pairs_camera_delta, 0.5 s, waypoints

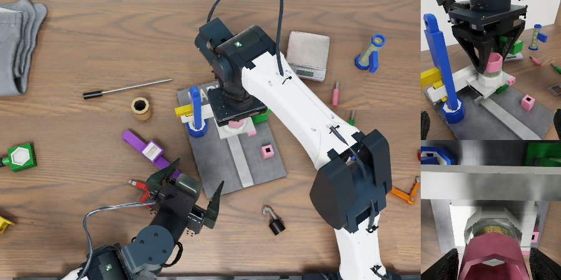R 52 -50 844, 0 34 94, 95 -30 10, 53. L -23 66 755, 46 -75 47, 88 44 -16, 90. Camera 925, 0 -33 -95

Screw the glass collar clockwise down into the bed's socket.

R: position x=+0 y=-2 z=-2 rotation rx=+0.4 ry=-6.6 rz=-19.0 grip=-19 | L: position x=+0 y=+0 z=+0 rotation rx=+0.1 ry=+0.1 rz=+0.0 grip=+1
